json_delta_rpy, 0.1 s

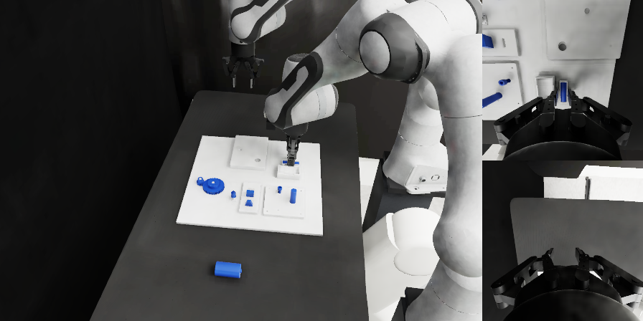R 529 -490 132, 0 0 -100, -100 -4 0, 48. L 345 -231 39, 0 0 -100, 3 -100 0, 23. Camera 345 798 880, 11 -76 -64, -99 -15 0

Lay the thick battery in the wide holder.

{"left": {"grip": 0.34}}
